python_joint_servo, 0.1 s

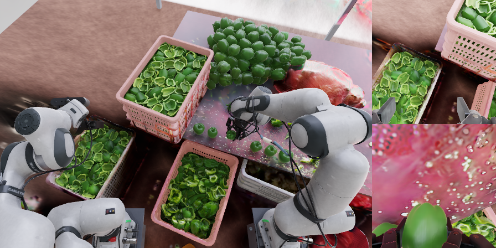R joints 3 23 11 -130 26 140 47, 458 -207 55, -23 31 -92, -83 -56 2, 56. L joints 8 -62 4 -164 -2 127 10, 346 441 390, 45 -2 -89, 2 -100 3, 89. Camera -82 37 1186, 48 1 -88, 0 -100 -1
right.servo_j([0.051, 0.402, 0.192, -2.265, 0.454, 2.447, 0.822])
right.gripper.move(0.056)
left.servo_j([0.133, -1.091, 0.076, -2.858, -0.035, 2.221, 0.169])
left.gripper.move(0.089)

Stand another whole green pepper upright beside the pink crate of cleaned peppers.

right.servo_j([-0.120, 0.533, 0.268, -2.137, 0.683, 2.220, 0.634])
right.gripper.move(0.016)
